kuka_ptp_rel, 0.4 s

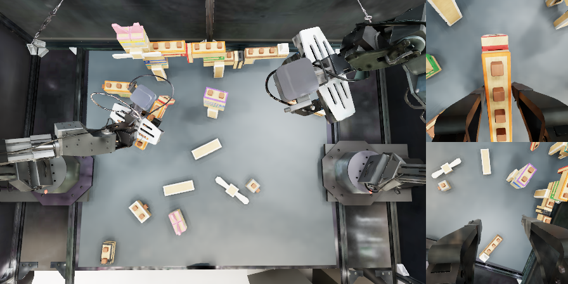R joints -31 -11 -13 13 95 -51, 145 -150 373, -7 39 -92, 92 39 9, 48. L joints 14 -9 47 44 36 -76, 162 168 84, 45 -30 -84, -51 -86 3, 31. Camera 0 0 850, 11 -2 -99, 0 -100 2

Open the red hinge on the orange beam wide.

R: GRIP(48.9)
L: PTP_REL {A1 0.43, A2 1.26, A3 -0.08, A4 0.90, A5 -0.64, A6 -0.95}
L: GRIP(0.0)
